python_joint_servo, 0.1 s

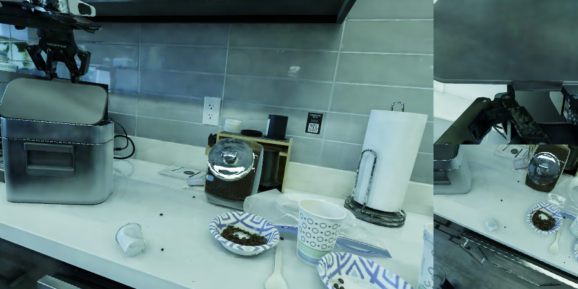R joints 21 10 15 -98 -2 128 -4, 573 404 305, 26 22 -94, -64 77 0, 46. Camera 258 -278 300, 84 51 -18, 54 -84 10
arm.servo_j([0.361, 0.178, 0.267, -1.711, -0.027, 2.236, -0.076])
arm.gripper.move(0.046)

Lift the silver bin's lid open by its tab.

arm.servo_j([0.361, 0.178, 0.267, -1.712, -0.027, 2.237, -0.076])
arm.gripper.move(0.068)
